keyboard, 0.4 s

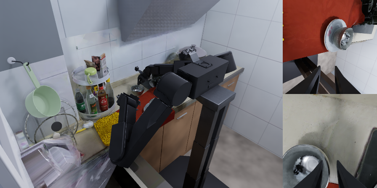R -16 822 1362, -49 86 14, 50 14 86, 25. L -22 723 917, 44 71 55, 47 -71 53, 25. Camera 890, 0 56 83, 100 0 0

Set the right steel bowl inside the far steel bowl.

-
